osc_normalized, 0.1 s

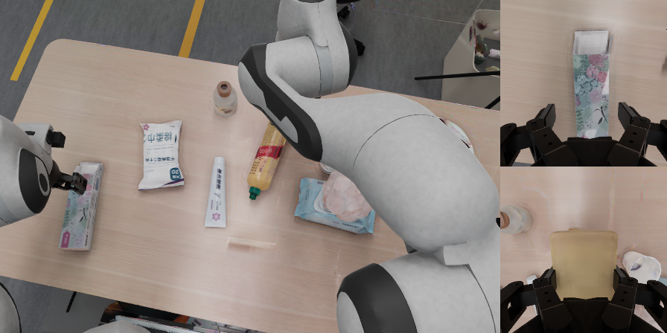R 607 -9 219, 0 0 -100, -1 -100 0, 61. L 334 476 115, 0 3 -100, 14 -99 -3, 75. Camera 148 -2 1010, 34 6 -94, 18 -98 0

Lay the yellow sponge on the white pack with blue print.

[-0.018, 0.055, 0.001, 0.005, 0.007, 0.010, -0.44, 0.001, -0.002, -0.002, 0.001, -0.005, 0.003, -0.77]
